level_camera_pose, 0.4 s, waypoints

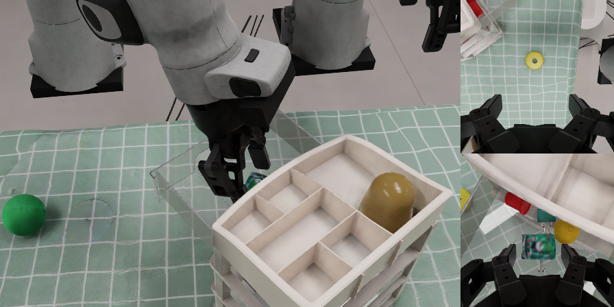R 27 531 421, 30 95 -13, -39 0 -92, 59. L 237 389 557, 2 100 5, -10 -5 99, 85. Camera 689, 0 75 66, 100 0 0
R507633355530595487461500408059 L559597389502600505490495599085

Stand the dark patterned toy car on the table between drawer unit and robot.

R507633356530595487461500408059
